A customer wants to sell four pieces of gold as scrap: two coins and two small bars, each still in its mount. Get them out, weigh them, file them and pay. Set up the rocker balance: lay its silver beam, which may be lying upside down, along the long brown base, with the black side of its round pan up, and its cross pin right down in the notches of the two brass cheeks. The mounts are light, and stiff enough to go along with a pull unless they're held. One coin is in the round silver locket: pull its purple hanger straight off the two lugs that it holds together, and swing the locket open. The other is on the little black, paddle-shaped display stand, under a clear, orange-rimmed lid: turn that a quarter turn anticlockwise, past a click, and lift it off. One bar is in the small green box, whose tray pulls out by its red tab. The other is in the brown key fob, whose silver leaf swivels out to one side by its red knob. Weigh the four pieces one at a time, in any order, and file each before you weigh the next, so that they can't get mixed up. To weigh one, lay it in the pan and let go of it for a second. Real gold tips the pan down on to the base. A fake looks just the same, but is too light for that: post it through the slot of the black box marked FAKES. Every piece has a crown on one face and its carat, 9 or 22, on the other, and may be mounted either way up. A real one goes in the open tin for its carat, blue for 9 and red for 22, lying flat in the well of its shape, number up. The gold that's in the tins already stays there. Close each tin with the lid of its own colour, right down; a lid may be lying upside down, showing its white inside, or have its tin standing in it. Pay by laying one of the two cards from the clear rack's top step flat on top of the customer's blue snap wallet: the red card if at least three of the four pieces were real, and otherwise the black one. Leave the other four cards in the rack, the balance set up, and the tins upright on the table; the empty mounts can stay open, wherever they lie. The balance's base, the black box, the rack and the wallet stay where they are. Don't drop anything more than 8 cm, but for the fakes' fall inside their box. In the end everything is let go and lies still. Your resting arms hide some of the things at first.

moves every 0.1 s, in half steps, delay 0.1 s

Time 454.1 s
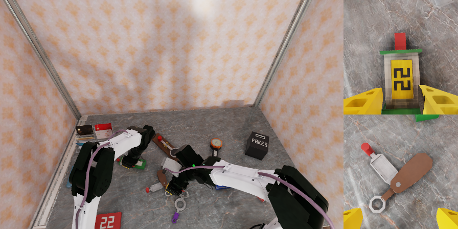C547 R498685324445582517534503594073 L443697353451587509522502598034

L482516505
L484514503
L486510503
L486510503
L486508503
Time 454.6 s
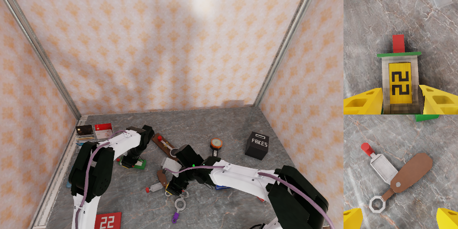C547 R498685324445582517534503594073 L442698354451587509522502598034

L488506503
L494500506
hold
hold
hold
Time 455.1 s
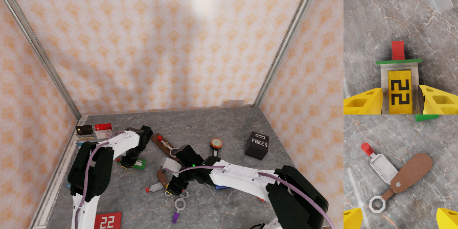C547 R498685324445582517534503594073 L441699354451586510522501597034

L500500498502500498482
L500500498500498498482
L500500496498500498490
L502500496498500498495
L502500496498500498495
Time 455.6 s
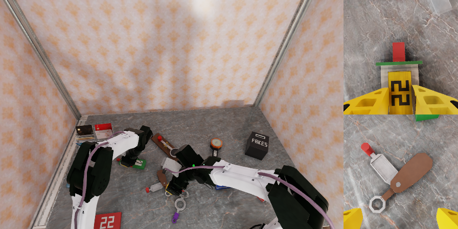C547 R498685324445582517534503594073 L441699355451587511522500598021

L502500496498500498495
L502500496498500498505
L502500496
L502500496
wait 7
R521494485 L502494498
R543486472 L502486498
R566486453 L500482498
R583494440 L500476500
R587508436496498494500 L500470502
R587520434494498492500 L500464506
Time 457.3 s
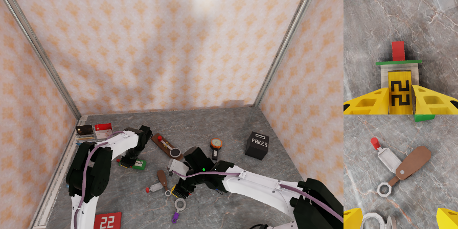C547 R506679318442579520535502594073 L441698353453588508522502598021

R587526430494498492500 L500458510506500504500
R573528439494498492500 L499458516508500504500
R567530443494498492500 L509442520508504502500
R565534445494496492500 L517426523510506502500
R563538447492498492500 L539424526510522500500
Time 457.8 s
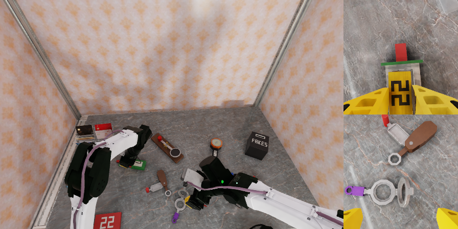C547 R518679309442579521535501594073 L441694352453588507522504597021

R554538453492498494500 L555430525508536498500
R536534466492496494500 L575446524506550498500
R525532475492496492500 L585458526506556498500
R519528481494496492500 L589462532506556496500
R517526483494498494500 L590462540510556494500
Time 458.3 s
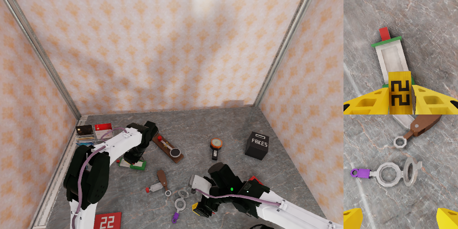C547 R523681305442579520535502594073 L452688352458589516547506588021

R517524485494498494500 L594460549514556491500
R517526485494498494500 L598460551517556489500
R515520487496498494500 L602460551517556489500
R508512490 L604458553519558487500
R504504496 L606458553519558487500
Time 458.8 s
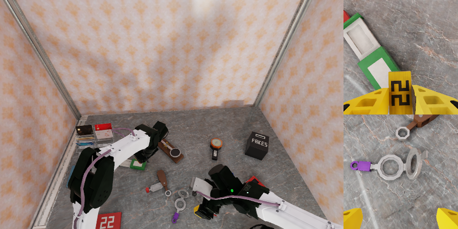C547 R525684303445581517534503594073 L466686354469592526573506568021

L606462551519558487500
L610460551519558485500
L612464551517558485500
L614468551517558485500
L614476551515558487500
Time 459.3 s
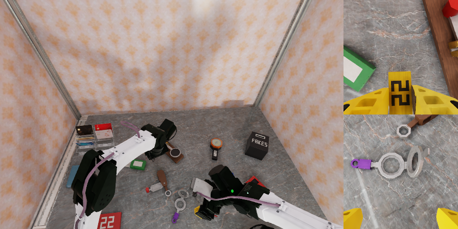C547 R525684303445581517534503594073 L481682357486593534592500539021

L612490547513556489500
L606504543510552490500
L590510536510542490500
L580512536510536490500
L574508538512532491500
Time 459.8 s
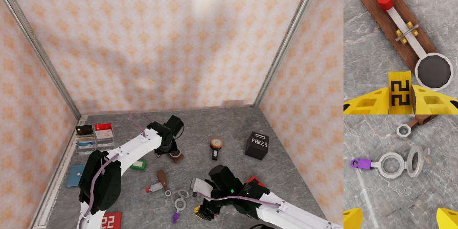C547 R525684303445581517534503594073 L493681359499594535599496512021

L572506539514528491500
L570506537514524491500
L564504535514520491500
L556508537514514491500
L548512536514508491500
